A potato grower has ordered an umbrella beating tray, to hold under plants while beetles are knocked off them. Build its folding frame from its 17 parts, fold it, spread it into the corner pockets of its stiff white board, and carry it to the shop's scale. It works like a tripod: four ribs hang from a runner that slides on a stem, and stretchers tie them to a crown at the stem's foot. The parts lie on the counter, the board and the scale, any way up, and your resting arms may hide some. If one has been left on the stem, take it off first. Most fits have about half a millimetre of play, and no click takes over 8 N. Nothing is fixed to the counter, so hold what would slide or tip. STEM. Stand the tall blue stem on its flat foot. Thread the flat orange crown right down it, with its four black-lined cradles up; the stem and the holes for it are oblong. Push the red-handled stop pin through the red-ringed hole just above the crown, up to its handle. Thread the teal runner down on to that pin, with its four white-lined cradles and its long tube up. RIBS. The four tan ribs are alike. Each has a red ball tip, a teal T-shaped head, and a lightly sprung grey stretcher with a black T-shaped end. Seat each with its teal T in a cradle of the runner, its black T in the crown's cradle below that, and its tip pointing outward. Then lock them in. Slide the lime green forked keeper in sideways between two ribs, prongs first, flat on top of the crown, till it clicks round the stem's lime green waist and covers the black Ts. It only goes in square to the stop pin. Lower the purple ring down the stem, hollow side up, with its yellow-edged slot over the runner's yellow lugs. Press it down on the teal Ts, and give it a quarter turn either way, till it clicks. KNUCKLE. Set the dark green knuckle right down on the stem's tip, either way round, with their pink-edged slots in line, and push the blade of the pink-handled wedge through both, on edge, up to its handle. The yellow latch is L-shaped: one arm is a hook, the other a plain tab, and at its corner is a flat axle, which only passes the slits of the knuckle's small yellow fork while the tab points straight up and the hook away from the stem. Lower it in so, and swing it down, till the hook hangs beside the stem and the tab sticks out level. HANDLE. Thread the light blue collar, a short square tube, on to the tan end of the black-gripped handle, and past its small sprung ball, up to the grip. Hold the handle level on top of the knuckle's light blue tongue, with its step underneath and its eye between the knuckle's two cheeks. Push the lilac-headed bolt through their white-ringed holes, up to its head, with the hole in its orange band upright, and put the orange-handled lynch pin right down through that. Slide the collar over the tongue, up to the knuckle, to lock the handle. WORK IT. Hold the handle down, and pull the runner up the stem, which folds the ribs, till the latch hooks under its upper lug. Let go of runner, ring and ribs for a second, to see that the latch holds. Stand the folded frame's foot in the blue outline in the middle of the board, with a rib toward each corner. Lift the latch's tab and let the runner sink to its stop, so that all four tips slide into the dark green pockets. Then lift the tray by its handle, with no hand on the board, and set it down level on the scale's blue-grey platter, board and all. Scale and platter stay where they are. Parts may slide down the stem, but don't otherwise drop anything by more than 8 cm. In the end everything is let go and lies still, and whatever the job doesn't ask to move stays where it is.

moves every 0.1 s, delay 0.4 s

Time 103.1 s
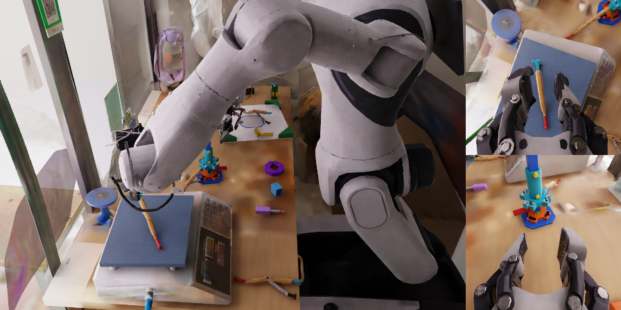C536 R483692533476526407403500525047e546615610 L447661434474573563593502536028e515555404

L500503495500496500500
L500500497
hold
hold
hold
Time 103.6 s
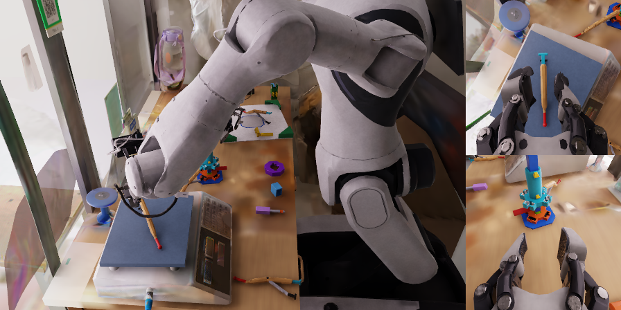C536 R483692533476526407403500525047e546615610 L446663431468572561589502545028e516555403

hold
L498509503
L497517506
L498519507500501499500
L498512505
L497509504
L498509504
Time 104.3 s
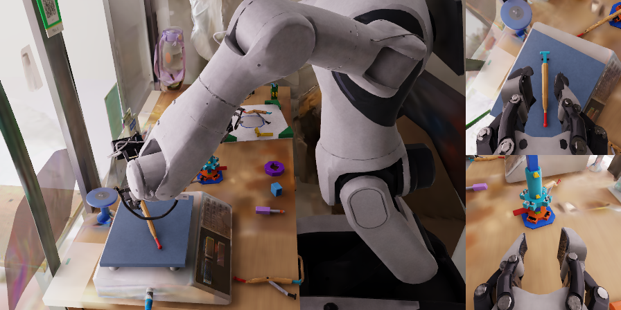C536 R483692533476526407403500525047e546615610 L446665431467572561589502546028e515556403

L498509504
L498507504
L498506504
L498506504
L498506503
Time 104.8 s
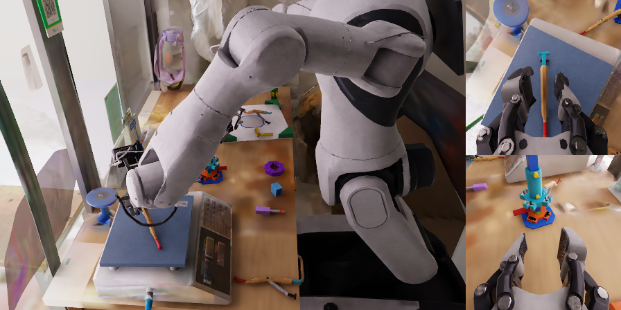C536 R483692533476526407403500525047e546615610 L445671433468572561589502545028e513561404

L498506503
L499503503500500500472
L499501502500500500472
L499500502500500500484
L500500502500500500490
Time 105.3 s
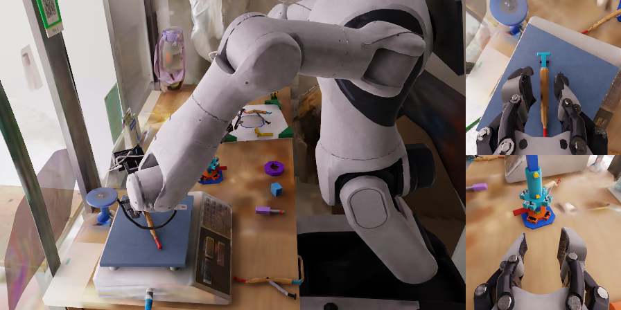C536 R483692533476526407403500525047e546615610 L444674434468572561589502545028e512564405

L500500502500500500490
L500500501500500500490
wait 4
L500494500
L500489500
L501477496
L503469492
L500478494
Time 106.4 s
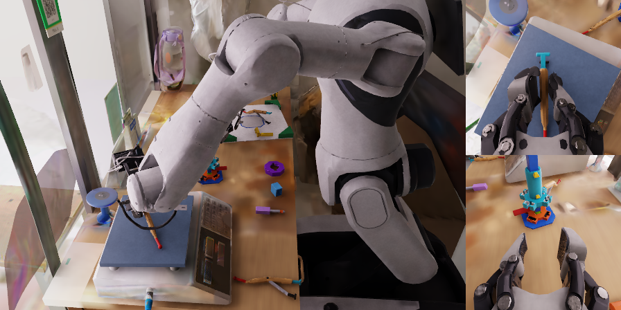C536 R483692533476526407403500525047e546615610 L444674434468572561589501545012e512564405

L499492497
L501501498
L501501498
L501501498
L501500498
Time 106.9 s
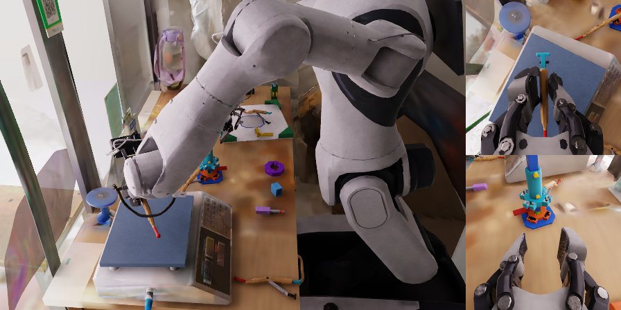C536 R483692533476526407403500525047e546615610 L445664433467572561589502545012e514557404

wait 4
L506490506501498500490
L512481513501496500490
L518479520501495501490
L523483523500495501490
L527486524500495500490
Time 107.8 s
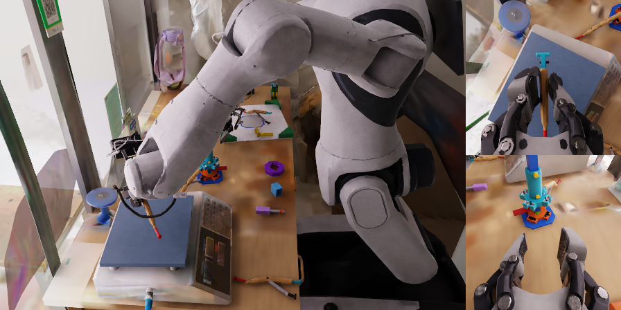C536 R483692533476526407403500525047e546615610 L445664433467572561589501546012e515555404

L527490525501496500490
L528494526501496500490
L529497525500496500490
L529499526500497500490
L528502527500497500490
